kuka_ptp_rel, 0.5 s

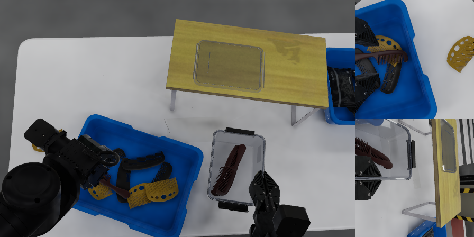R joints -1 -14 49 -120 -41 28 -73, 406 -19 128, 81 -8 -57, -13 -99 -5, 4. L joints -88 73 -110 -104 168 -1 65, 427 374 88, 0 0 -100, 82 -57 0, 49. Camera 294 210 869, 33 -4 -94, 0 -100 4

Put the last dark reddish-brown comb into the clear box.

R: GRIP(0.0)
L: PTP_REL {A1 5.02, A2 -1.28, A3 2.10, A4 1.38, A5 -0.78, A6 -3.01, A7 -2.55}
L: GRIP(50.4)
